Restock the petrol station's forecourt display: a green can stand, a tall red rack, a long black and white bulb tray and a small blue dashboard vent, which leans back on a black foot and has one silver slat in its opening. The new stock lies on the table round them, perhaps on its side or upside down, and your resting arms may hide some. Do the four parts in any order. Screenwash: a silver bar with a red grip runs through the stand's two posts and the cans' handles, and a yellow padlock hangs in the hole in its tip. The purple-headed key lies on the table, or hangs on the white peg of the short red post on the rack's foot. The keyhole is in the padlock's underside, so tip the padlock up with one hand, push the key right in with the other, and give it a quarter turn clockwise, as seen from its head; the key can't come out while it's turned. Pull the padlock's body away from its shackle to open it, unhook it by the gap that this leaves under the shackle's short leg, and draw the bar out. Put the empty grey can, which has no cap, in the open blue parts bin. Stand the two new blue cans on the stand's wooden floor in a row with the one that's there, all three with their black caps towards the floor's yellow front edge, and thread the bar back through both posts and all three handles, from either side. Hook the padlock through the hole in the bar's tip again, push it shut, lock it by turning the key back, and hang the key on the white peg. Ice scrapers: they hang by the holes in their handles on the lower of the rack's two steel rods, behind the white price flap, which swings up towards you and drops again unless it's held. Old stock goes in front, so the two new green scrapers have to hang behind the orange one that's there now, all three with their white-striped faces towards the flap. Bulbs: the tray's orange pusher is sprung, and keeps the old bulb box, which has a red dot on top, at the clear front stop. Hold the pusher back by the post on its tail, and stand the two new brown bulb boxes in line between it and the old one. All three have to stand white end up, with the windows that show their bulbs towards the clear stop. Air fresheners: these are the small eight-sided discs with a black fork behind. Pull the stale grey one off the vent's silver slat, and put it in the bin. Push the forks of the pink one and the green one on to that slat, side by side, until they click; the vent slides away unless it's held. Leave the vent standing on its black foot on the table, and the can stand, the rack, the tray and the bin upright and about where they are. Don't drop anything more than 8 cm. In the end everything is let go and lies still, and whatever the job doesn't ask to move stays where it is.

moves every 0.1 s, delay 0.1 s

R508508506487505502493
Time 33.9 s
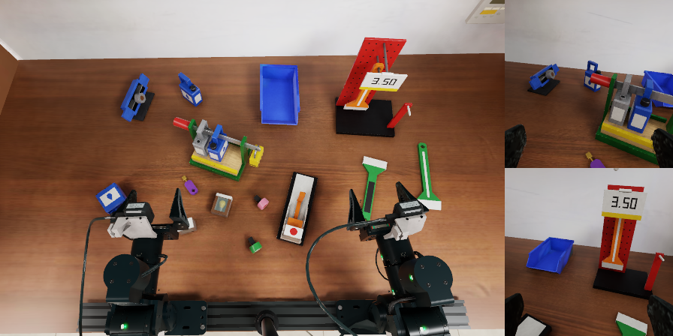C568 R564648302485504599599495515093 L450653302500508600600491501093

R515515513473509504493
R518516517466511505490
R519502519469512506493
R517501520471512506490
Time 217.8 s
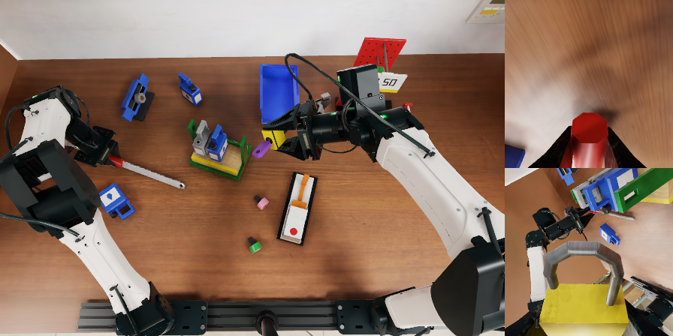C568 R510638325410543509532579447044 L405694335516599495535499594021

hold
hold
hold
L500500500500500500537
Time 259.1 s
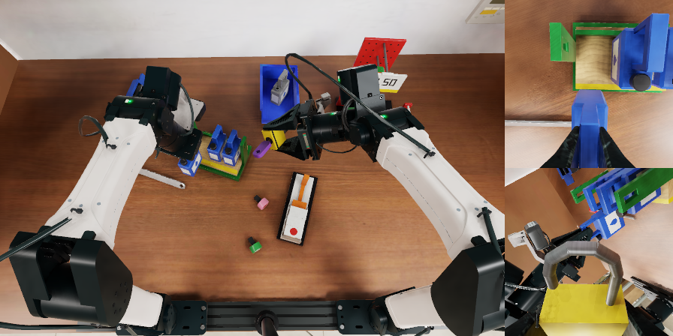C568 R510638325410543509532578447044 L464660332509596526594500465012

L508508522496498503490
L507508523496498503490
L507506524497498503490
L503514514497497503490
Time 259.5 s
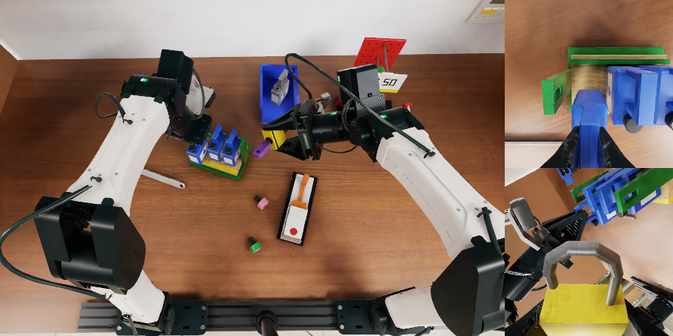C568 R510638325410543509532578447044 L468661340510597523593500464012

L500523505497497503490
L500516506499497501490
L501508510500498500490
L500506505
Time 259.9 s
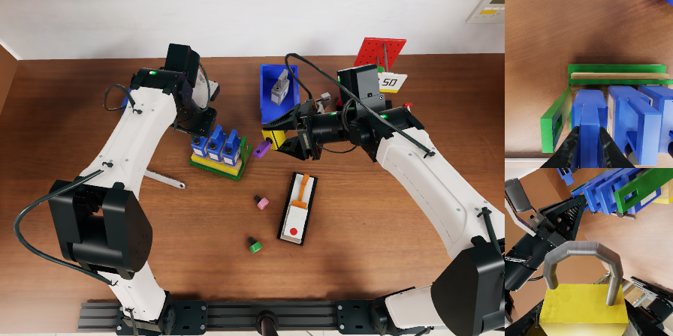C568 R510638325410543509532578447044 L470664345510597524593500464012

L499503505
L498502502
L498503501
L498504499
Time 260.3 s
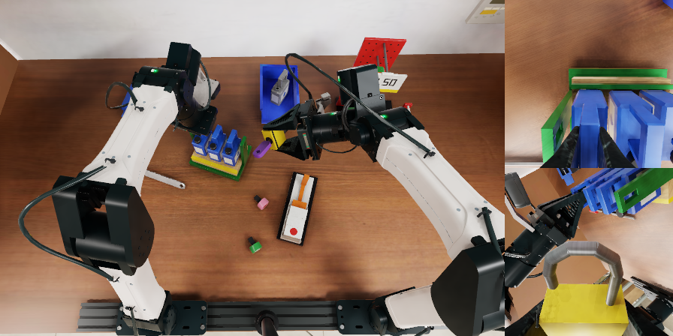C568 R510638325410543509532578447044 L470664347510596524593500464012

L498504499
L498503499
L498503499
L499502500
hold
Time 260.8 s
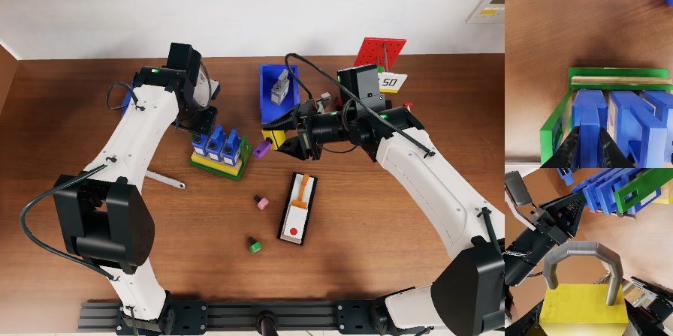C568 R510638325410543509532578447044 L470665347510597524594499465012

hold
hold
L499500500500500501514
L499500499500500501514
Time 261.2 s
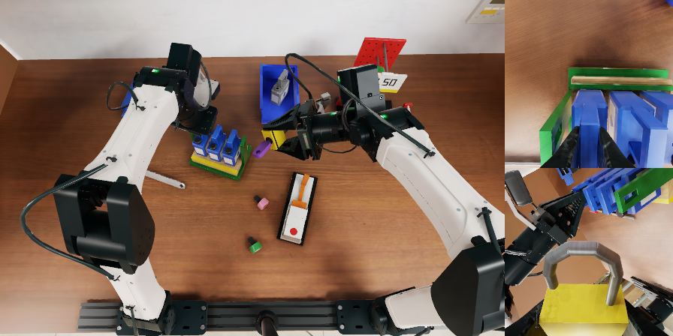C568 R510638325410543509532578447044 L470665347509597524594499465013

L499501499500500500511
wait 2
L500501498
L497479494501499500500
L493457490502498499500
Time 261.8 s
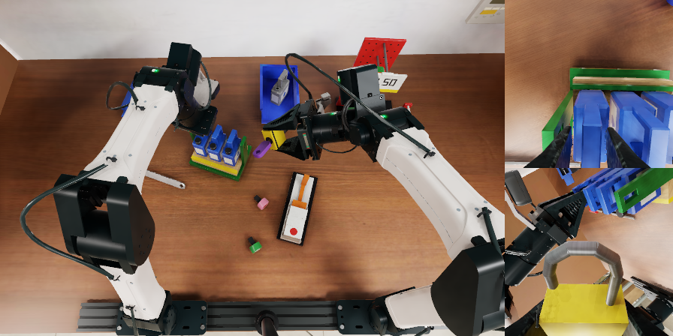C568 R510638325410543509532578447044 L469665346509597523594500466024

L473454492502486498530
L455458496504473497530
L440482491499462497514
L438504485493457497500
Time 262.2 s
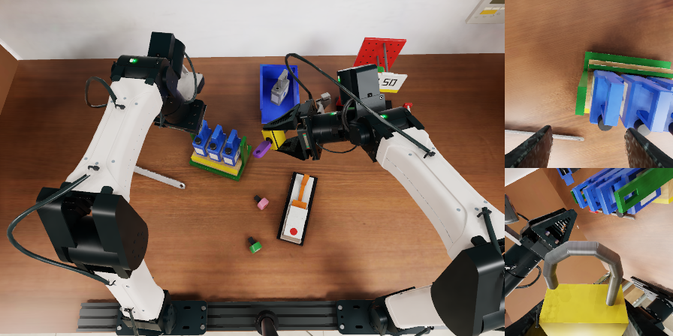C568 R510638325410543509532578447044 L461656343506597521598498480053

L441518484490456497500
L442528483488455496500
L441529486490454496500
L440528488490454496500
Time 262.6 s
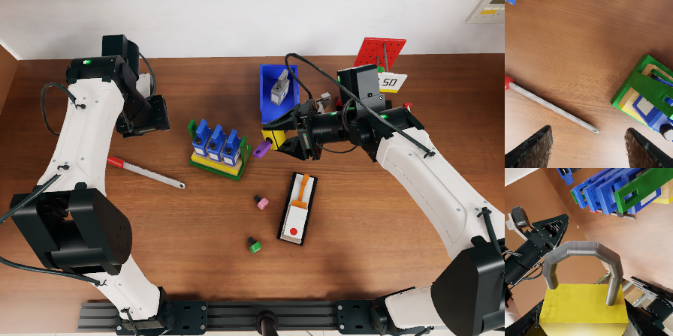C568 R510638325410543509532578447044 L441658341501599517597494526054

L440527488491454496500
L440525490493454497500
L440526491494454498500
L440527491494454498500
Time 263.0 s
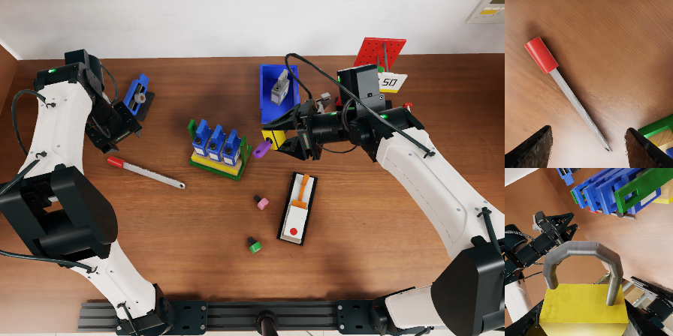C568 R510638325410543509532578447044 L421668337500600507574495568054

L446533494495460498500
L452537497497465499500
L476532501498478500500
L495524503499489500500
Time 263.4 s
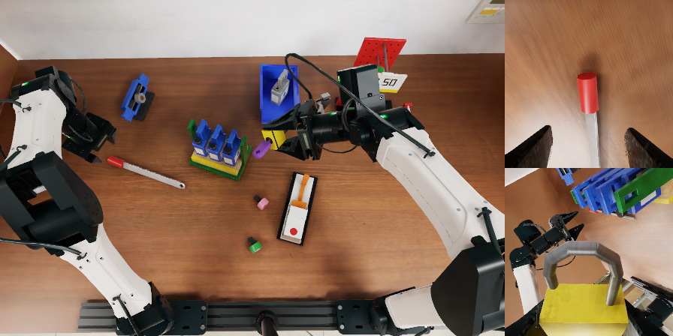C568 R510638325410543509532578447044 L405679336500600502541498591054

L502513502499496500500
L504509498
L504509495497499499500
L503509495497500499500
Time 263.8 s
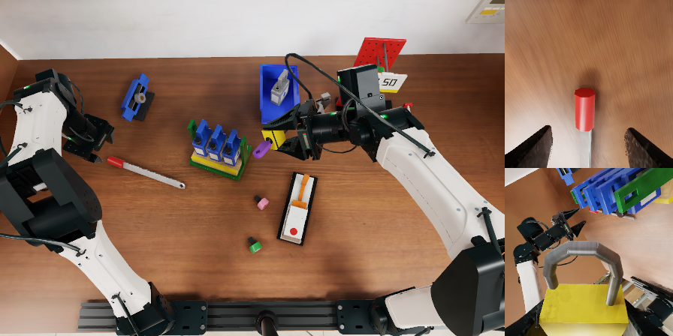C568 R510638325410543509532578447044 L403681337499600503535497594054

L503509495497500499500
L503510495497500499500
L503509495497500499500
L502507497
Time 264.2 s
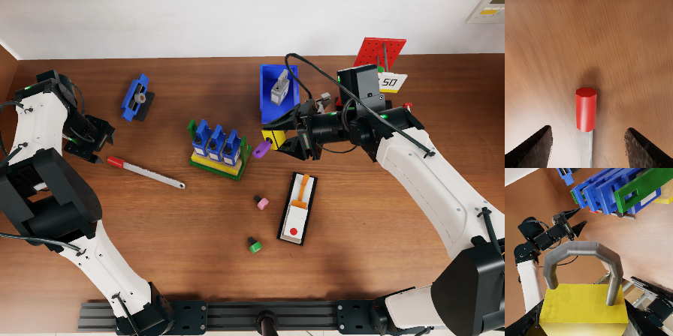C568 R510638325410543509532578447044 L403682337500600502535498594054

L501503499
hold
hold
hold
L500511500500500500489
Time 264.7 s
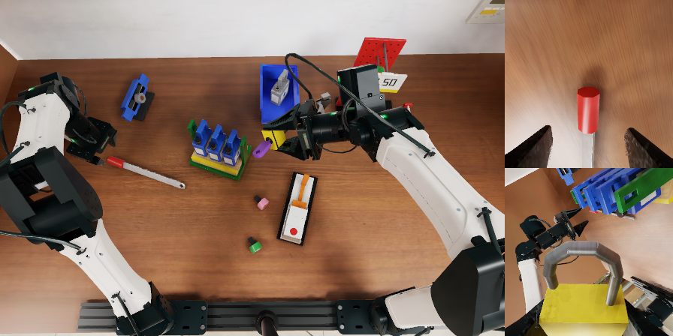C568 R510638325410543509532578447044 L404683336500600501535499594054

L500522500500500500488
L500526499499500500493
L501524497
L500520499
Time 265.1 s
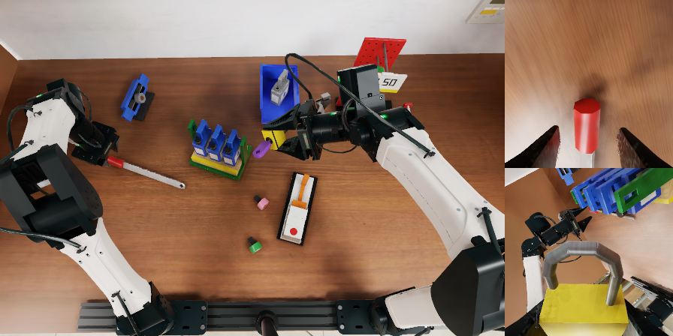C568 R510638325410543509532578447044 L404690336500600501535499594043

L500517500
L500511500
L500505499
hold
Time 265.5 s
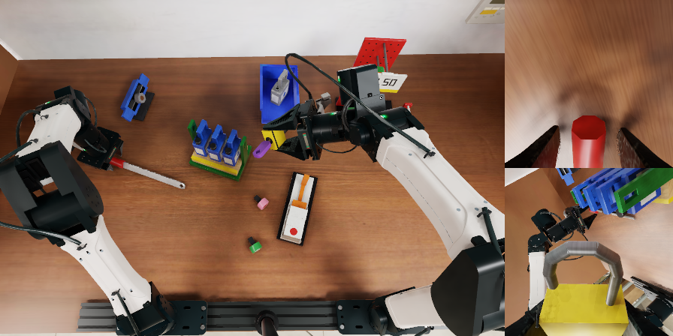C568 R510638325410543509532578447044 L404695336500600500535500594043

hold
hold
L500500501501500500466
L500500501501500500466
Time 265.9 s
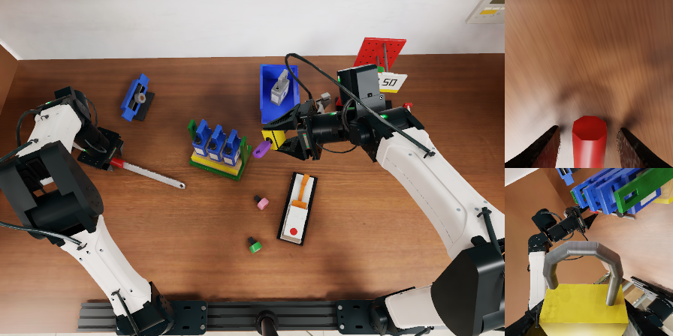C568 R510638325410543509532578447044 L404695336500600500535500594033

L500499500501500500485
L500499500500500500489
L500499500500500500489
L500499500500500500489
L499469504504500501490
L497439508507500502490
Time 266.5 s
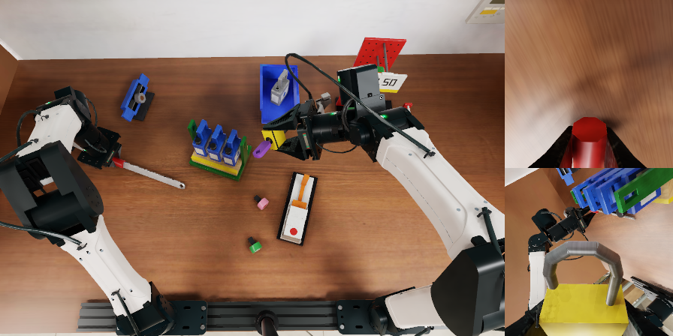C568 R510638325410543509532578447044 L404695336500600500535500594021

L495423529519501499490
L489413556534503497490
L492432569540503489490
L493456570540504483490
